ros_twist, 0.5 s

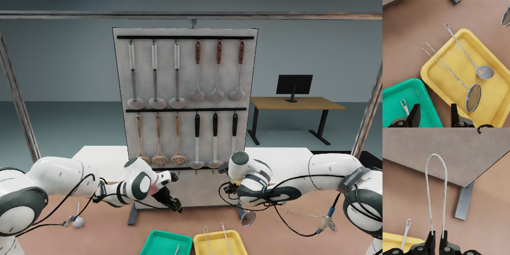R 528 -223 305, 49 -9 -87, 31 -91 27, 11. L 413 77 285, 12 -53 -84, -60 -71 36, 38. Camera -394 -2 1057, 92 1 -38, 2 -100 0

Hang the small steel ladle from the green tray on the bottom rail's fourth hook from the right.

right_twist: {linear: {x: 0.049, y: -0.034, z: -0.034}, angular: {x: 0.14, y: -0.51, z: -0.34}}
right_gripper: {position: 0.000}
left_twist: {linear: {x: -0.006, y: 0.009, z: -0.064}, angular: {x: 0.54, y: 0.37, z: 0.25}}
left_gripper: {position: 0.038}
